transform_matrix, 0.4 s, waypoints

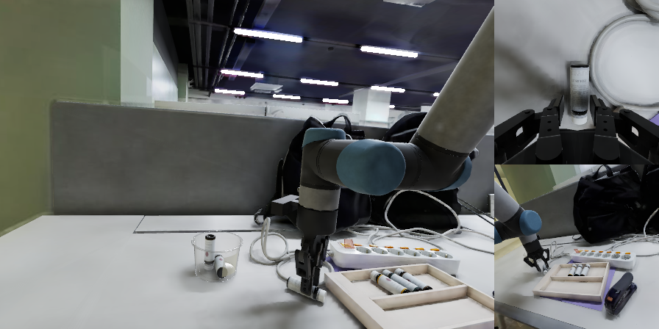R 466 149 37, 0 0 -100, 69 -72 0, 32. Camera 33 383 312, 97 -20 -10, -19 -98 6
matrix: 0.720 0.694 0.000 0.466 0.694 -0.720 0.002 0.149 0.001 -0.002 -1.000 0.037; gripper: 0.032

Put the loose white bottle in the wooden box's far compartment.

matrix: 0.723 0.690 0.000 0.466 0.690 -0.723 0.002 0.149 0.001 -0.002 -1.000 0.023
